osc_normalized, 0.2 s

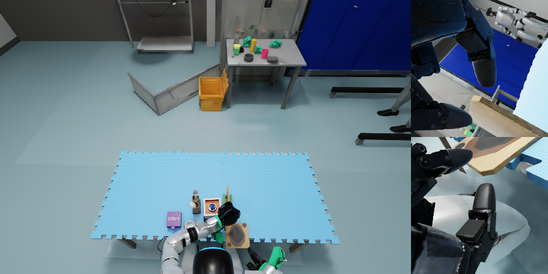R 162 -186 18, 80 59 -12, 5 -27 -96, 28, tips -3 64 134, -3 100 132, -43 38 56. L 338 -86 133, 87 -4 -49, 6 100 2, 33, tips 10 -66 133, 8 -103 134, -38 -38 67. Camera -45 6 1182, 64 2 -77, -1 -100 -3

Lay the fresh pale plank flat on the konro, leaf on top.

[0.009, 0.003, -0.011, 0.248, 0.013, -0.123, 0.34, 0.000, 0.000, 0.000, 0.000, 0.000, 0.000, 0.000, 0.000, 0.000, 0.001, 0.002, 0.000, 0.000, 0.000, 0.000, 0.41, 0.000, 0.000, 0.000, 0.000, 0.000, 0.000, 0.000, 0.000, 0.000]
